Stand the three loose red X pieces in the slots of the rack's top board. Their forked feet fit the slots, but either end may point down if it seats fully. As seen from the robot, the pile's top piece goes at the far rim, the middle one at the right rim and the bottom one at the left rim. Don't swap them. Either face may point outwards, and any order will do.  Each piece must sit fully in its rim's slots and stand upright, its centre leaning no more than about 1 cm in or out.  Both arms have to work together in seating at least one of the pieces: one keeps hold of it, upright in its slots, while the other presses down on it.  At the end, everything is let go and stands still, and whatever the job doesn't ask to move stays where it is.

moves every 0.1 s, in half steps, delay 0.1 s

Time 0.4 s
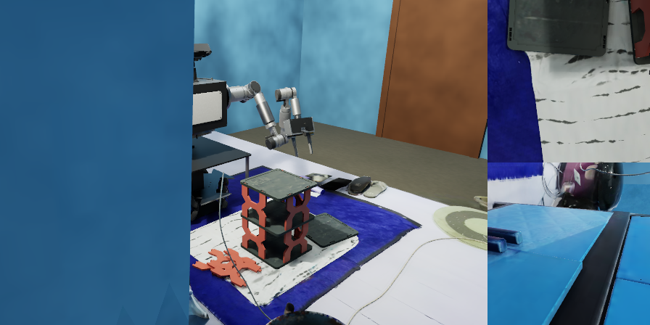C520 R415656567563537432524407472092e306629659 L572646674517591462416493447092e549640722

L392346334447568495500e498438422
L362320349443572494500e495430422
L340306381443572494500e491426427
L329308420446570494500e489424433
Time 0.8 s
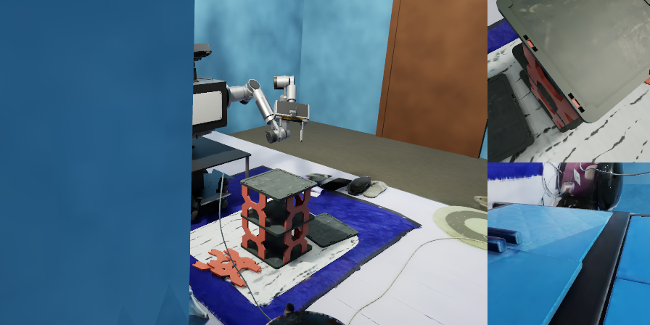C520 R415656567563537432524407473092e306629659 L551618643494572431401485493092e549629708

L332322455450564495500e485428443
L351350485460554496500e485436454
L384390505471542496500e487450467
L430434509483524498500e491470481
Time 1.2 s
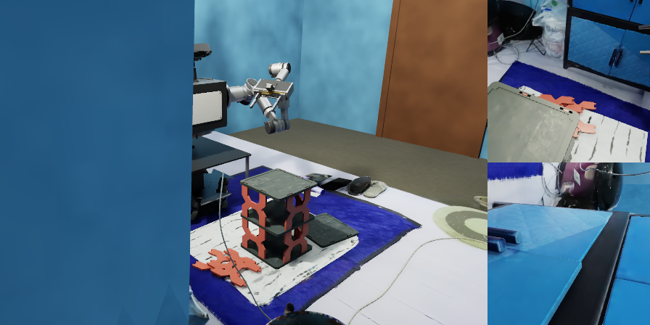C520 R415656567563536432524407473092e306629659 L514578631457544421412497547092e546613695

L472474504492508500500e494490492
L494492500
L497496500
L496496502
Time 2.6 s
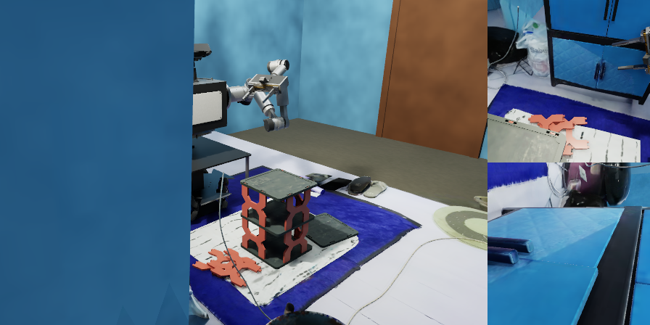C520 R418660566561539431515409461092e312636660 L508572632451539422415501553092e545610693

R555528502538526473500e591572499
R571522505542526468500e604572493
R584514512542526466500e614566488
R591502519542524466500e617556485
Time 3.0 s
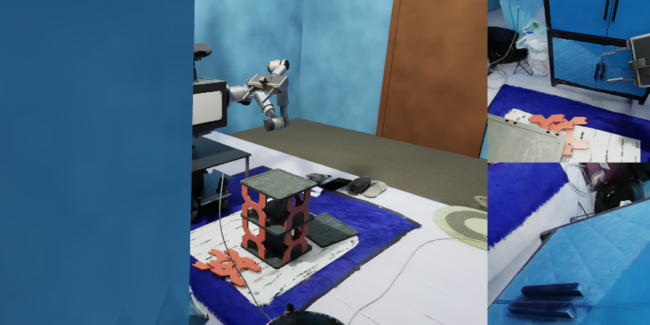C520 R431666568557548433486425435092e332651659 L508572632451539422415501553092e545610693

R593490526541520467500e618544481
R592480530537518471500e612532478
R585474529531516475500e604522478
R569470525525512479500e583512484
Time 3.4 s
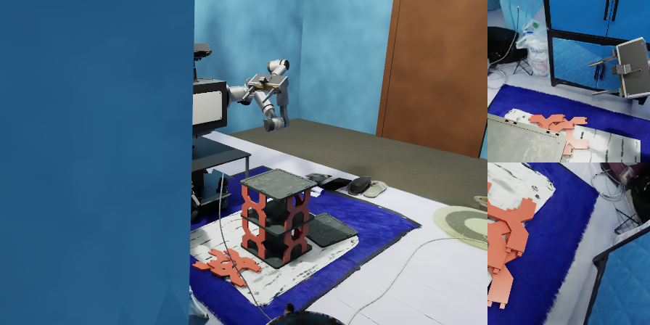C520 R449665573558554439462451421092e354660655 L508572632451539422415501553092e545610693

R551476522519506485500e563506487
R530484514511504491500e536502493
R510494507e514500497
hold
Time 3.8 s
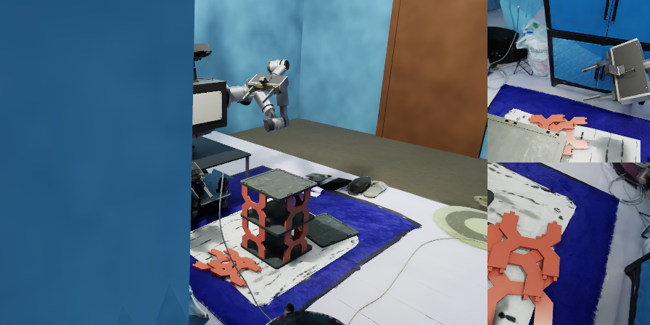C520 R460660577561555443452468418092e367661653 L508572632451539422415501553092e545610693

hold
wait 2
R503504497e505502494
R509516490504500501500e513504485
R519528479509502505500e529504475
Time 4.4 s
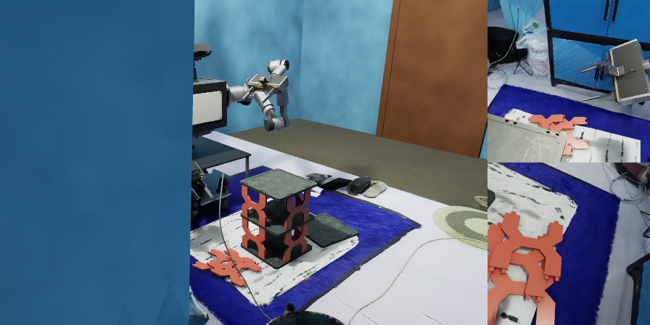C520 R460660577561556443452469418092e368661653 L508572632451539422415501553092e545610693

R528540472510502507500e541504464
R537546466513504506500e545504457
R542552460516504509500e557500446
R549552455517504511500e562496441
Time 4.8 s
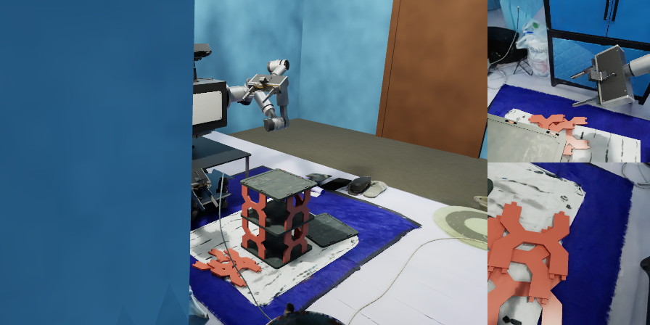C520 R467671571556564448452474416092e377662643 L508572632451539422415501553092e545610693

R553550454519506509500e569490436
R555544458520506510500e572482433
R555538461522506512500e575474430
R556528462522504512500e576466429
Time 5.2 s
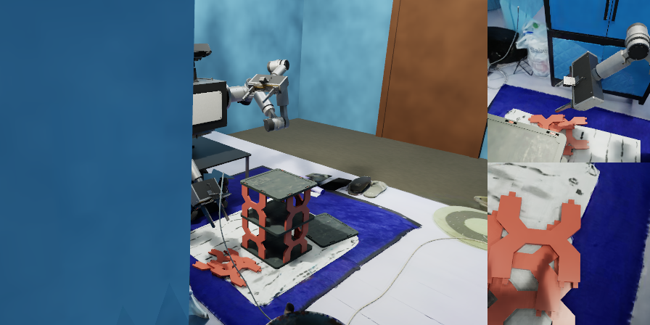C520 R478682561548576457450483415092e392659630 L508572632451539422415501553092e545610693

R552520467520504513500e573458432
R548510474520504513500e571452435
R544500481520504513500e565448440
R539492487519504512500e560444446
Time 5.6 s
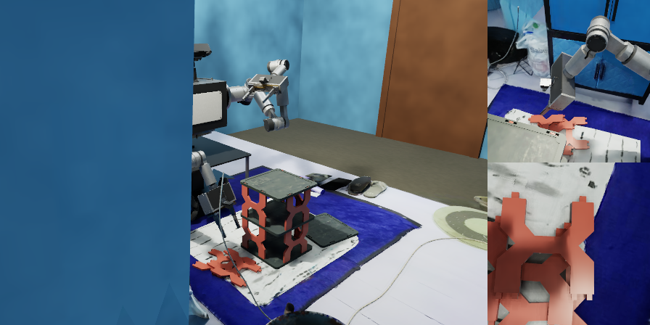C520 R488687556539586467448491415092e406652617 L508572632451539422415501553092e545610693

R532486491515502511500e550446454
R525482496513502512500e544448461
R520482499512502511500e538450467
R516482501510502507500e527460476
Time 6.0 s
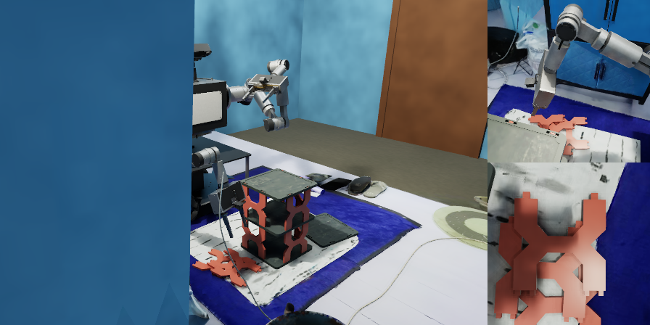C520 R495685554529593479447497415092e418639606 L508572632451539422415501553092e545610693

R511486499506500505500e519470482
R507492501e511482491
R501496501e503494497
hold
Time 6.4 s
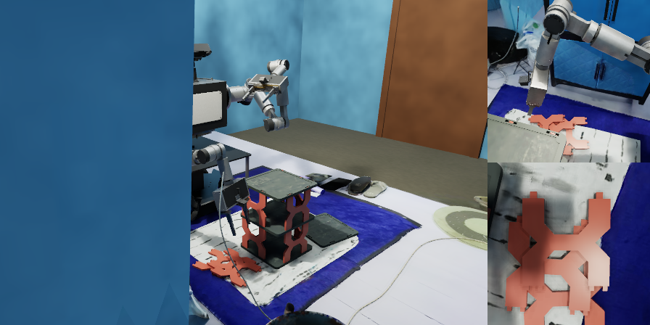C520 R497683554526595482446499416092e422634602 L508572632451539422415501553092e545610693

hold
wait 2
R490526493503502503500e496504499
R464592483508504510500e485518502
R431660480511502515500e471534508
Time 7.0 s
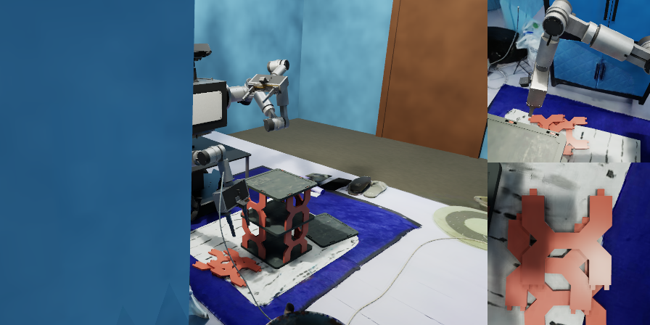C520 R496688554524596484446500416092e421635603 L508572632451539422415501553092e545610693

R406694493511500518500e459542512
R404678510511500518500e462538512
R433616514508500512500e476524508
R472544507e489510503
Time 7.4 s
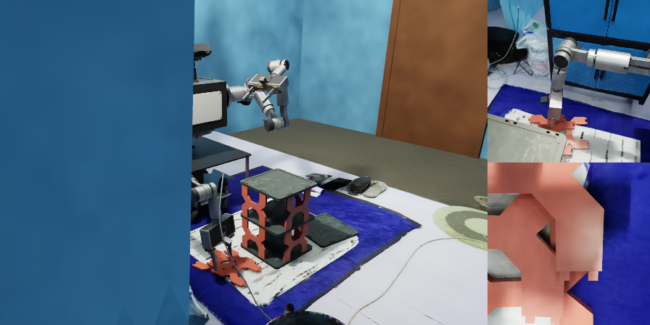C520 R477724554512599492446499416092e414642604 L508572632451539422415501553092e545610693

R494508500
R500500500
hold
hold
R500504497500498500460
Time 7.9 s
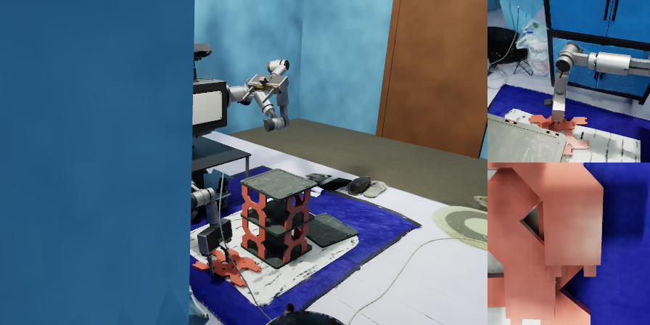C520 R475728554510599492445499416092e413643605 L508572632451539422415501553092e545610693

R500506497500498500460
R500506497500500497470
R499508499500500497484
R499508499500500500495
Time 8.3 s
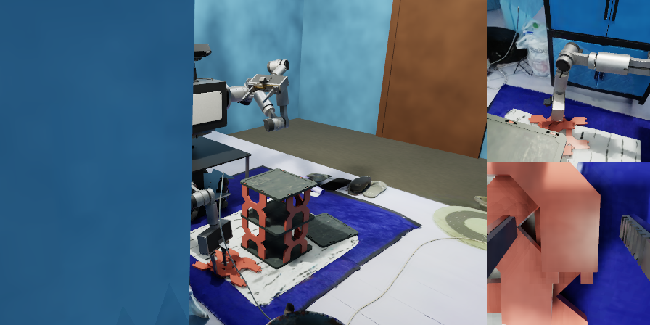C520 R476728553512599492446499416056e413643604 L508572632451539422415501553092e545610693

R501506499
R501506499
R500506497
R500504500
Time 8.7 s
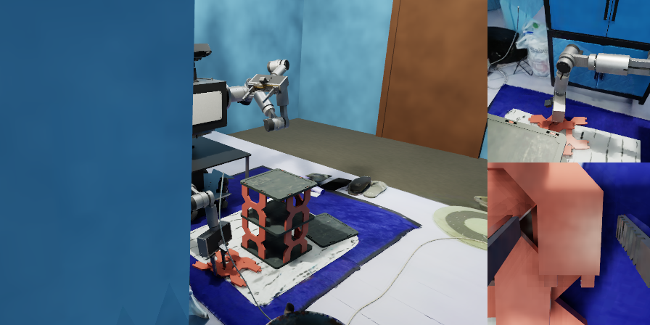C520 R475730553511599492446500416053e413643604 L508572632451539422415501553092e545610693

R500504500
R500506500
R500506500
R500506500
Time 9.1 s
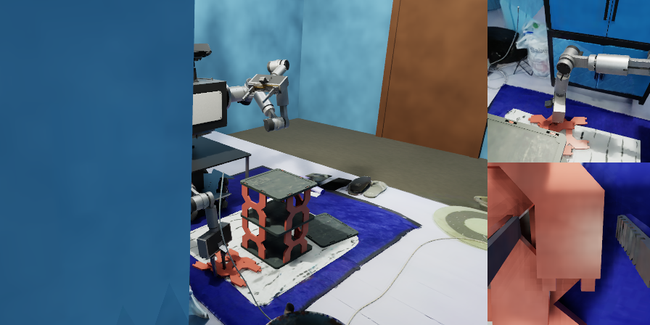C520 R475731553511599492447500415053e413643604 L508572632451539422415501553092e545610693

R500506500
R500504500
R500504500
R500506500
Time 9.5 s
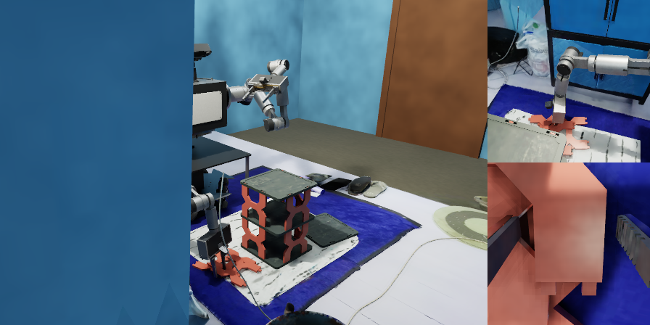C520 R475733553511599492447500415053e413643603 L508572632451539422415501553092e545610693

R499506499
R500506500
R500506500
R500500500
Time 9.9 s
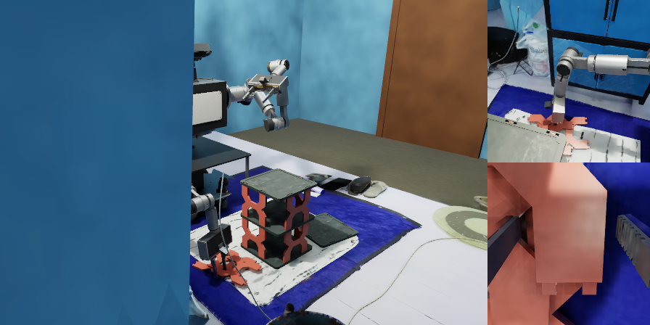C520 R476733553512599492447500415053e413642603 L508572632451539422415501553092e545610693

R500500500
hold
R500498500
R497496500
R497498500
R500498500
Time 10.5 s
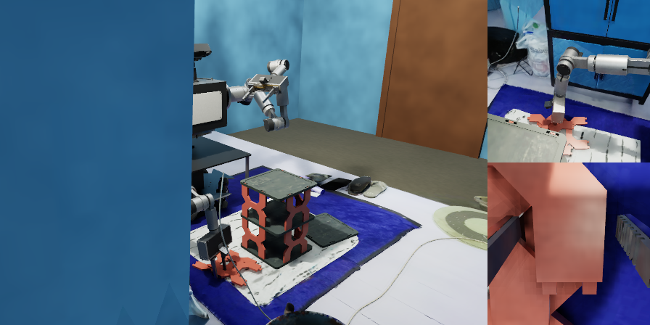C520 R476733553512599492446500416053e413642603 L508572632451539422415501553092e545610693

R500496500
R500498500500500500460
R501500501500500500460
R500500500500500500460
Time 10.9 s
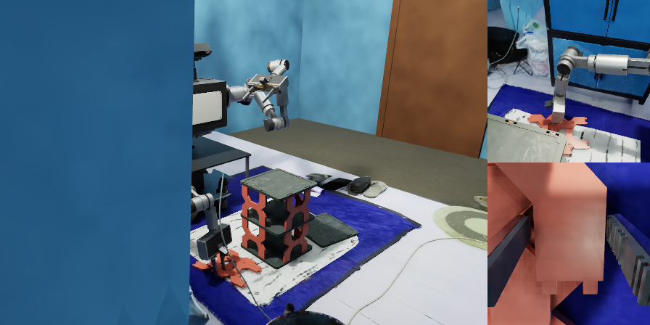C520 R475733552512599492446500416038e412642603 L508572632451539422415501553092e545610693

R500498500500500500465
R500498500500500500465
R500500500500500500465
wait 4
R500488500
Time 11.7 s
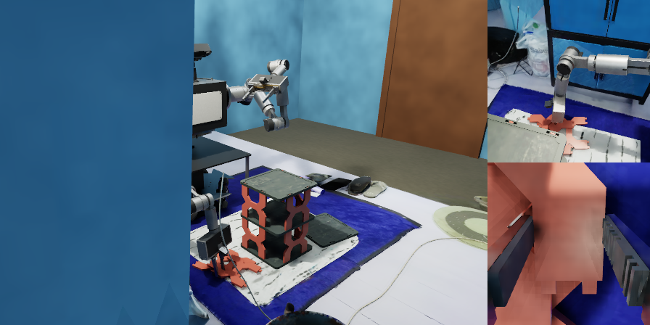C520 R475733552512599492446500416035e412643603 L508572632451539422415501553092e545610693

R501476499
R503462497
R504452498
R495430509497494500490
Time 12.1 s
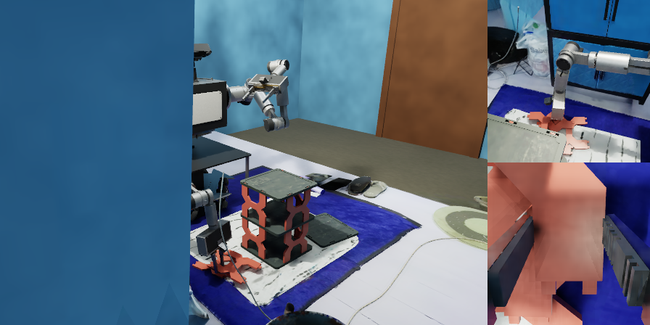C520 R475727552512599492445500416035e413643604 L508572632451539422415501553092e545610693

R487408515493488499490
R482406519490486499490
R482406519489486501490
R482406519489484501490
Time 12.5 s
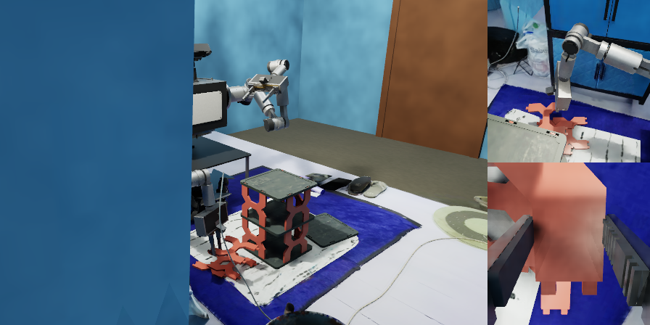C520 R473707554513598487453494412035e412646610 L508572632451539422415501553092e545610693

R484404518487482499490
R485404516487480499490
R485406516487480499490
R485404516484480499490
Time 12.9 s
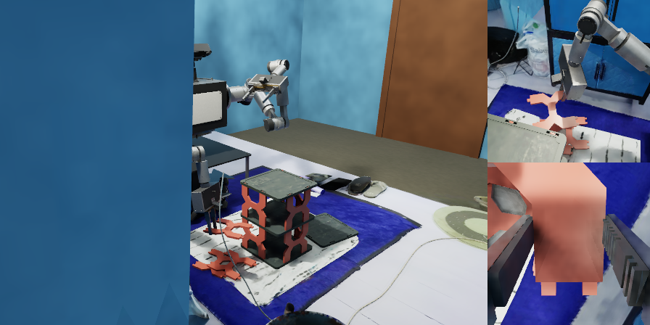C520 R469686559515597480467486407035e412647612 L508572632451539422415501553092e545610693

R484404518484478499490
R484402515484478499490
R484402515484478499490
R485404516484478499490
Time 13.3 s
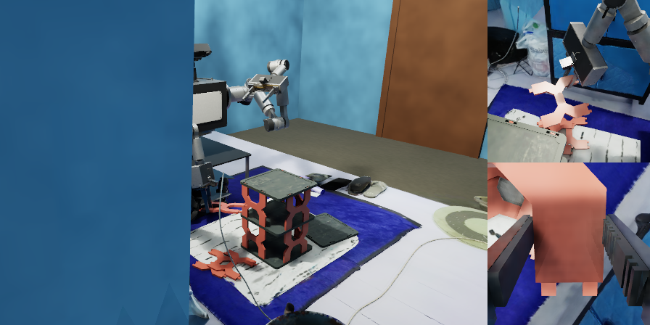C520 R465665563520594472483475405035e414644609 L508572632451539422415501553092e545610693

R487404515484478499490
R487402515483476498490
R487402515483476498490
R487400515482476499490
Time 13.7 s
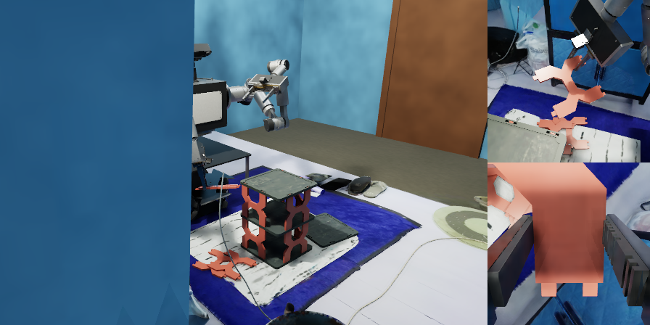C520 R462643566526590465500463407035e418637601 L508572632451539422415501553092e545610693

R485400516482476499490
R492444509490486499490e522466488
R500488500e509494508
hold
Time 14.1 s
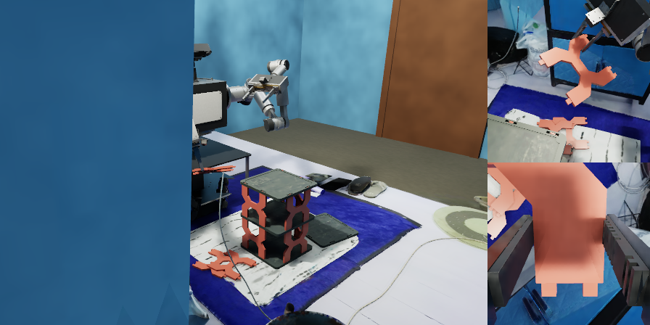C520 R460628568532586459512454412035e423628594 L508572632451539422415501553092e545610693

hold
hold
R503500503501498499490e500500500
R515506508506492500490e502500504
R529514516513482501490e503500506
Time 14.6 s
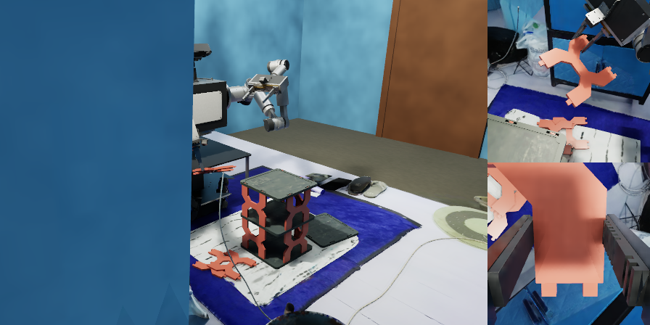C520 R461628569533586461514455412035e423628595 L508572632451539422415501553092e545610693

R542518528518472501490e503502508
R553522537522466496490e505502513
R562522551529460492490e505502515
R568518568535456489490e506500514
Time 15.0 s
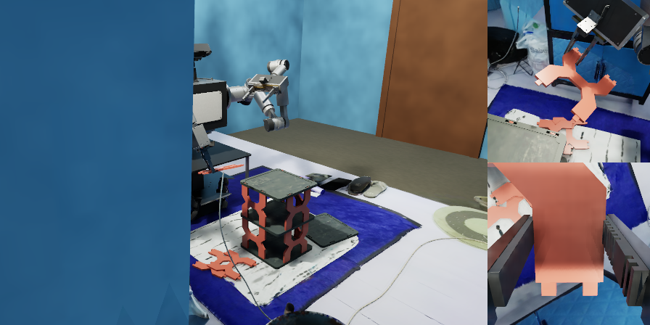C520 R471632576541590483533468411035e424628597 L508572632451539422415501553092e545610693

R571508579540454483490e508500515
R569494590546452477490e506500517
R565478598548454471490e506500517
R558460597552458467490e506502517
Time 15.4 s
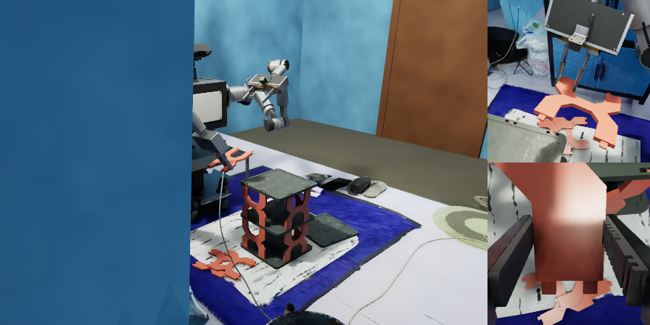C520 R486633594552581528560488421035e425628601 L508572632451539422415501553092e545610693

R549442591555464464490e506502517
R539426579555470461490e506502517
R528418564554474462490e505500515
R519418544549480467490e503500511
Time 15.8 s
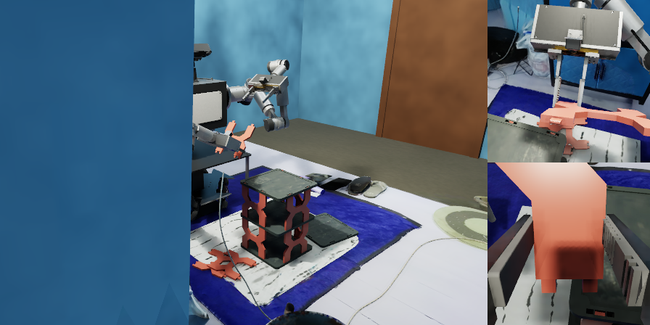C520 R495621611557550565576497435035e426629604 L508572632451539422415501553092e545610693

R511422529544484470490e503500508
R505434515537488474490e503500508
R503450506528492482490e502500507
R501472501517496491490e502500504
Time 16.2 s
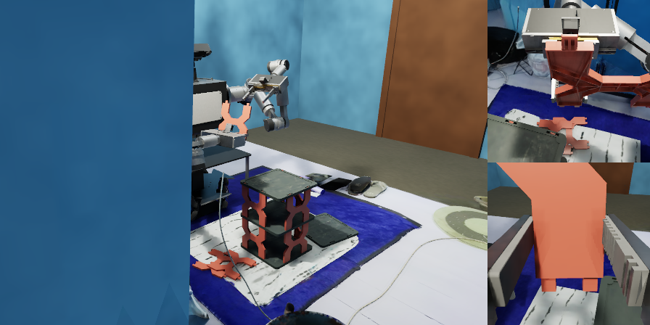C520 R498603618555509583584499445035e427629606 L508572632451539422415501553092e545610693

R500490500507500495490e500502503
hold
hold
hold
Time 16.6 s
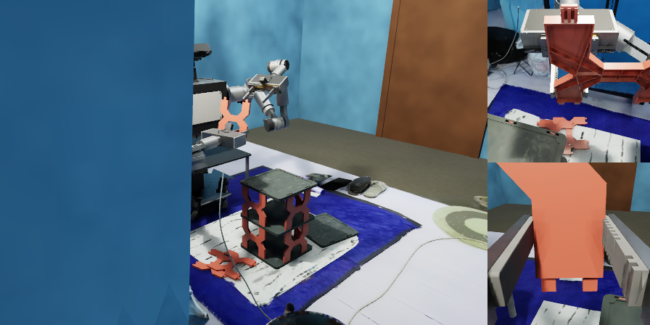C520 R498601618554502584584500446035e427629607 L508572632451539422415501553092e545611693

hold
L491506483e490504496
L468520446500500503500e465522487
L450530422e447534484
L458524440497498500500e457526488
L482510475e481514497
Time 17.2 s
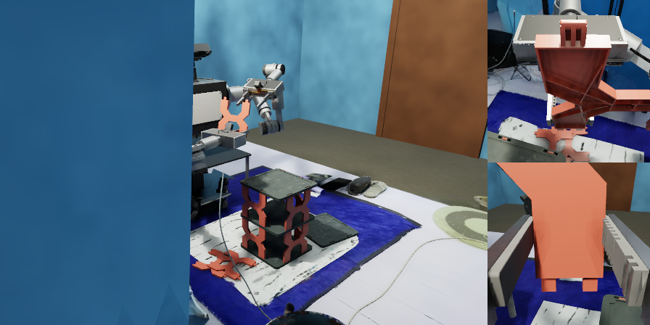C520 R498601618554502584584500446035e427629607 L500576621451538422415500553092e539614691

L497502494
hold
hold
hold
L500500500500500500460
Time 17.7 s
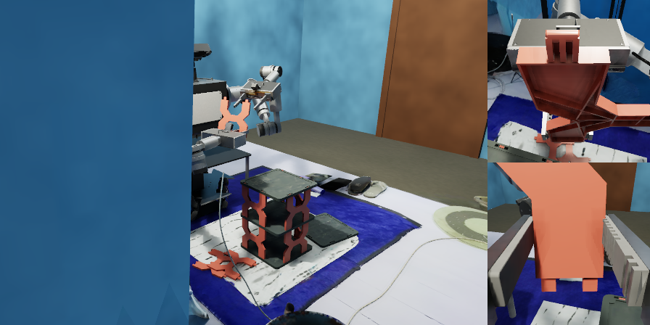C520 R498601618554502584584500446035e427629607 L499577619451538421415501553092e536616690

L500500500500500500460
L500500500500500500460
L500500500500500500460
L500500500500500500460
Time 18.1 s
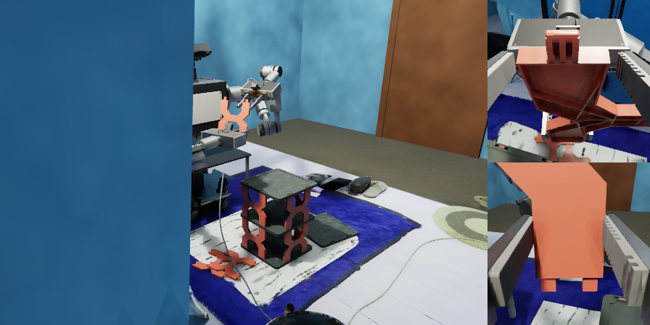C520 R498601618554502584584500446035e427629607 L499577619451538421415501553049e536616690

L500500500500500500460
L500500500501500501465
L499500501500500500465
L500500500500500500465
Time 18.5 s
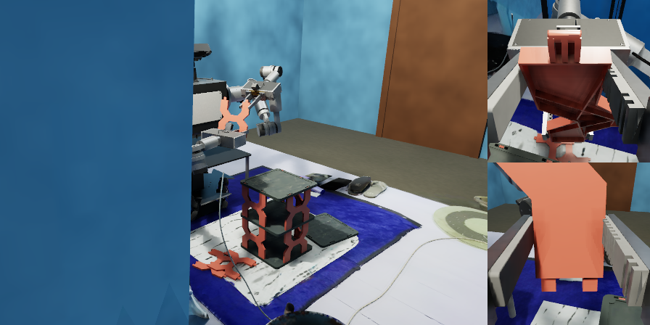C520 R498601618554502584584499446035e427629607 L499577619451538421415501553036e536616690

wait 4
R500500500500500500521
R500500500500500500522
R500500500500500500517
hold
hold
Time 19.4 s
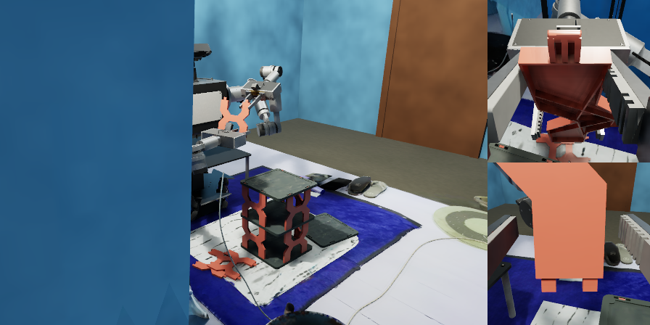C520 R498601618554502584584499446056e427629607 L499577619451538421415501553036e536616690

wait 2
R492488488
R486476477
R479466467
R474460460
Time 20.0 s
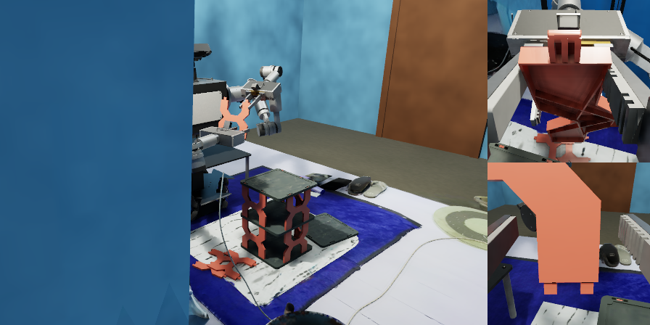C520 R497599616554502584584499446056e427628605 L499577619451538421415501553036e536616690

R486476477
R497494494
hold
hold
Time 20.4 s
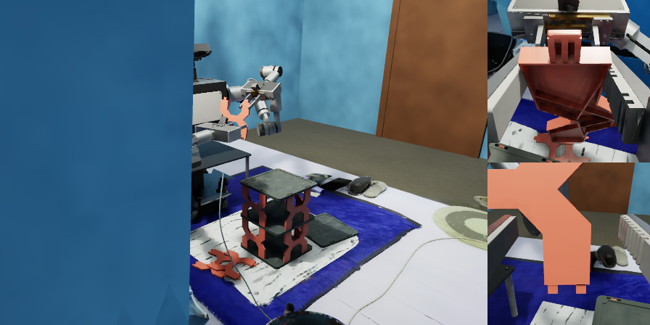C520 R494593610555502584584499445056e427624600 L499577619451538421415501553036e536616690

R504516501495502506500e499502499
R514558497485506519500e493508496
R519610485475512537500e485516492
R516650471464518548500e480524492
R501672457459520554500e476528491
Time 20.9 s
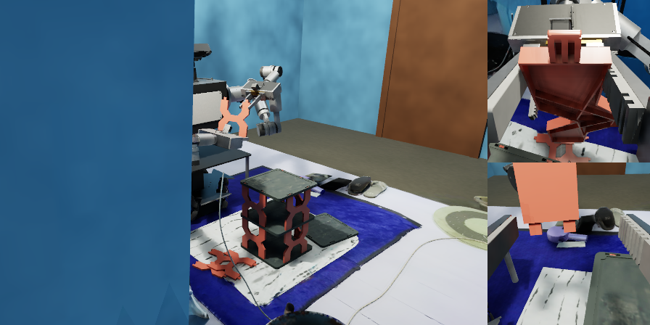C520 R496606610556519580581505442056e426626599 L499577619451538421415501553036e536616690

R485672445459520554500e474528493
R470652440461518548500e476526494
R465616446469514537500e480522495
R476568464480510522500e486514498
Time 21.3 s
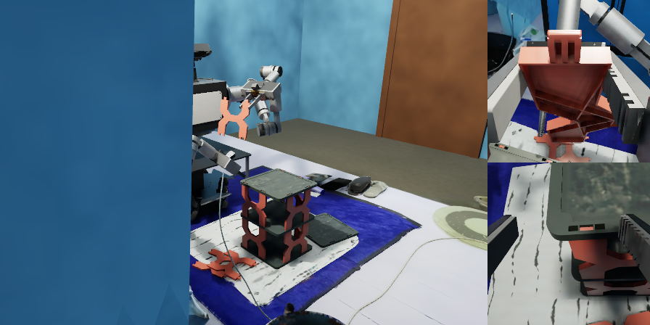C520 R493645598549566557566515426056e420632598 L499577619451538421415501553036e536616690

R491524486492504509500e496506499
R499504499
hold
hold
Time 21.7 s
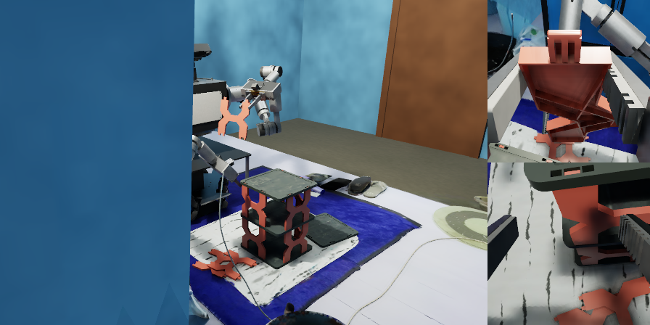C520 R491651595546573551563515424056e419633597 L499577619451538421415501553036e536616690

hold
R501506496501504501500e500500500
R506518487502514510500e500502503
R513534477504526520500e502502504
R517550467504538525500e502504507
R517564458503546530500e501506511
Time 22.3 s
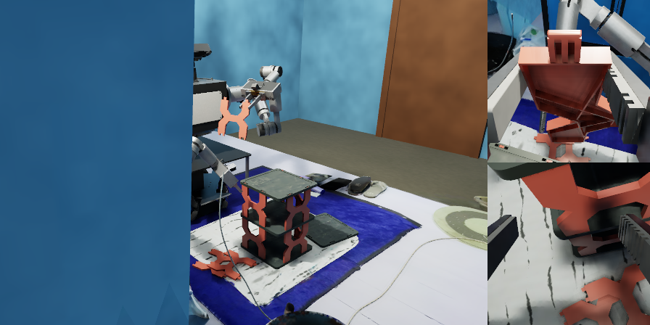C520 R492655591545576547552520417056e419634598 L499577619451538421415501553036e536616690

R515574451503554532500e502506513
R509580443500558533500e502506513
R502582439497558533500e502506513
R496580439496560531500e502504513
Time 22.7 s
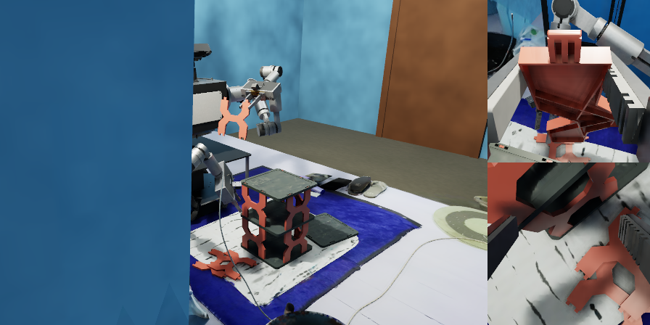C520 R495671580542586531509530405056e419635600 L499577619451538421415501553036e536616690

R490574440493556526500e502506513
R486566444490550523500e502506513
R484556450491544519500e502504510
R485542457491536513500e502502510
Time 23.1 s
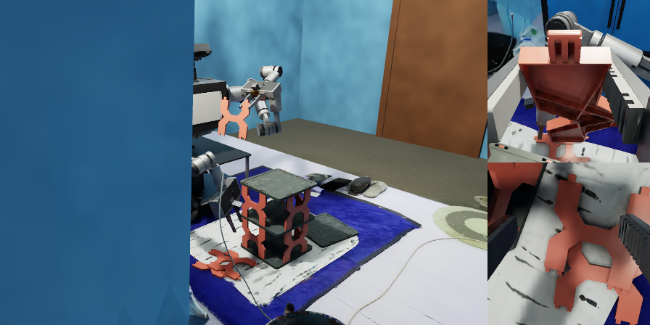C520 R493687566531594510461522410056e420636603 L499577619451538421415501553036e536616690

R489530468492526509500e502502507
R494518483495514506500e500500503
R497506494499506501500e500500500
hold
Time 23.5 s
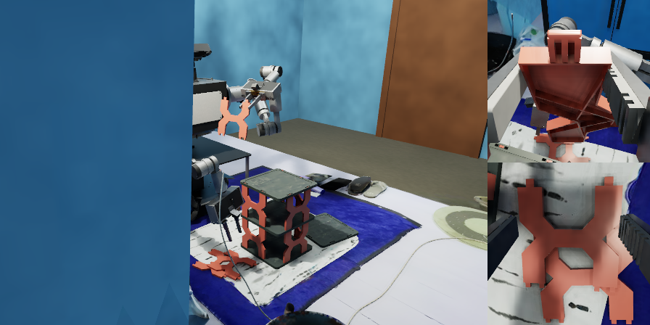C520 R491694559525597499442514419056e420637604 L499577619451538421415501553036e536616690

hold
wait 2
L504504496501498501490e500500500
L515514481507490504490e500502500
L531524463513480506490e500500500
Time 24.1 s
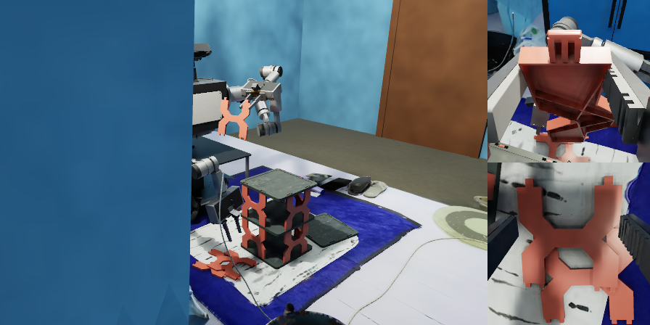C520 R491694559525597499442514420056e420637604 L499577618451538421415500553036e536616690

L544538448517472508490e500502500
L560550438522464509490e500504500
L575562433523456510490e500504500
L586570435523450507490e499506501
